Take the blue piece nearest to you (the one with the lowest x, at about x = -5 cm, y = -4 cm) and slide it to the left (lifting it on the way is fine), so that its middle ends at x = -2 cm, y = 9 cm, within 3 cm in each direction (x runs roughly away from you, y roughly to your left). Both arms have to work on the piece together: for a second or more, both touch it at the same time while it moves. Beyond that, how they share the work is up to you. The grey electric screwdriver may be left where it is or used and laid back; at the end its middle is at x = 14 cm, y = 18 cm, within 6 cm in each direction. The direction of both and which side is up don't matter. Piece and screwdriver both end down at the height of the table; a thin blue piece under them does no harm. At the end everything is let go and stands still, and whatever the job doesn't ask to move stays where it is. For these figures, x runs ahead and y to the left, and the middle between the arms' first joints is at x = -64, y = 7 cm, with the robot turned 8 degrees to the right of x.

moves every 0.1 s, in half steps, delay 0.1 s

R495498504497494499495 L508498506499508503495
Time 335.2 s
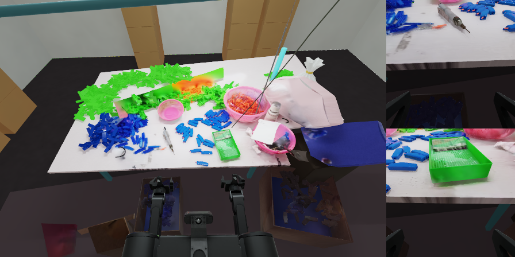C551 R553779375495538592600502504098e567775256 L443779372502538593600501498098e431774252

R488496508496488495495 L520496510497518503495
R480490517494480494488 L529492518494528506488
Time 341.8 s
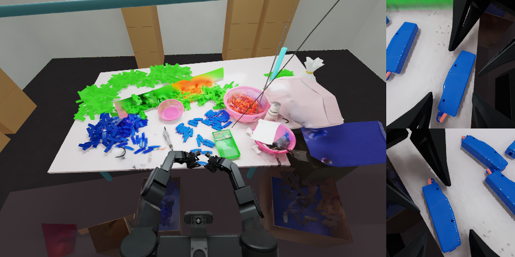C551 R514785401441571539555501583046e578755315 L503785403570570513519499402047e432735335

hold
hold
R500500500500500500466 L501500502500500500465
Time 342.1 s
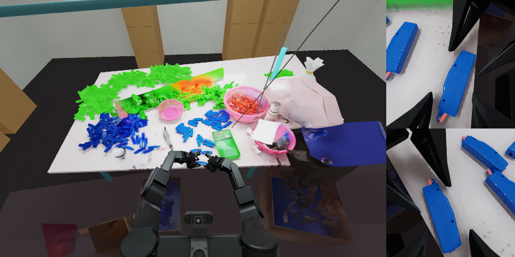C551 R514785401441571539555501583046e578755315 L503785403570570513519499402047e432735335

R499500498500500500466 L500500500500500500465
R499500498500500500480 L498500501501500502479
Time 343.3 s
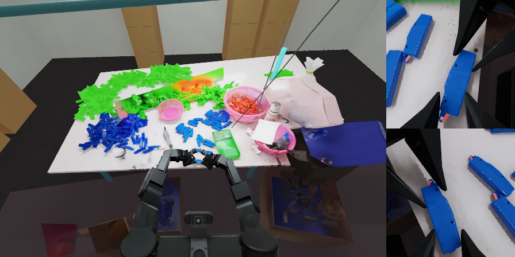C551 R502782405438571533547500588028e570750324 L490782406567572519527500404029e425735333

R418498519498484501490 L415498518501482497490
R441498513499488503490 L439496514502488499490
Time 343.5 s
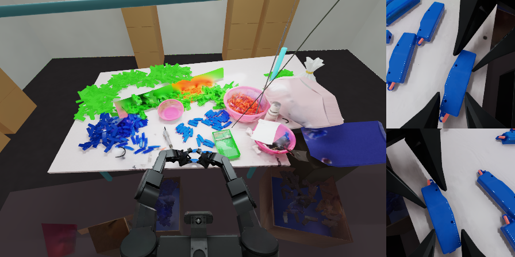C551 R496782407437571531544500590028e567747327 L485782408566572521531500405029e422735332

R447500512498490501490 L445498512501488497490
R449504513498490501490 L447500512501488497490
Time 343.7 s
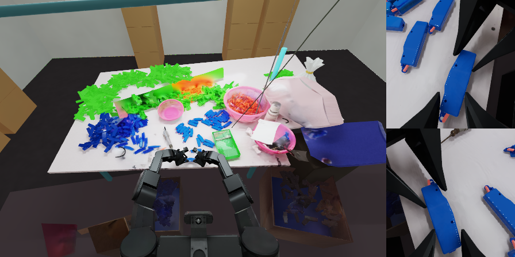C551 R491782409435570528540500592028e563743332 L479782409565572524534501406029e419735330

R445502512498490501490 L443500513501486497490
R453502510498492501490 L451502510501488497490
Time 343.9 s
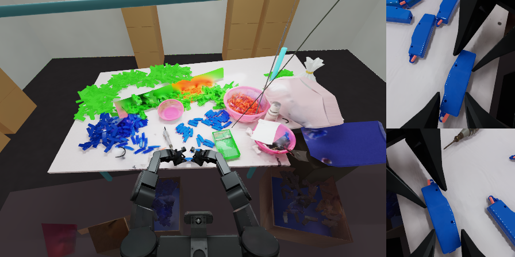C551 R487782410434570527537500593028e560741334 L475782410564572526537501407029e418735330

R466506505498494501490 L465506508499492498490
R472506503498496501490 L468506506499492498490
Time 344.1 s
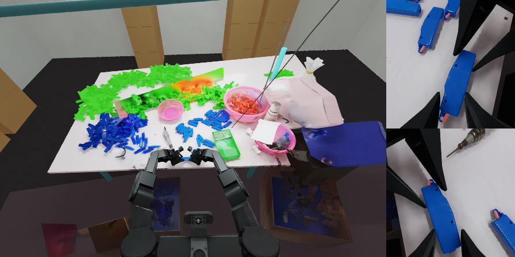C551 R484783411434570525535500594028e557737337 L472783410564572528539501408029e416735329

R473506503498496501490 L475502506499494498490
R477502501 L479502505
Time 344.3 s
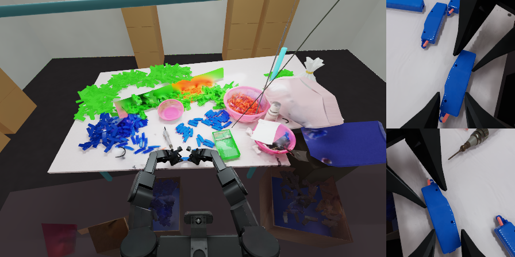C551 R482783411433570524534500594028e556736338 L471783411563572528540501408029e415735329

R479504501499496498490 L480502504501494497490
R479504501 L480506503
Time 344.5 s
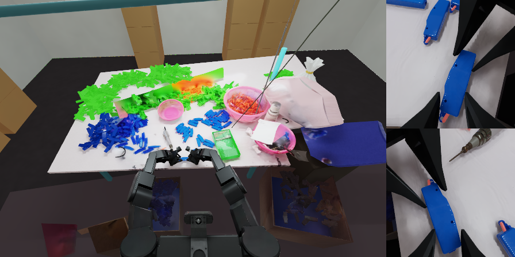C551 R481784412433570524533500594028e555734339 L470784411563572529541501409029e415735329

R477504501498496501490 L479504505
R480506498 L482502504
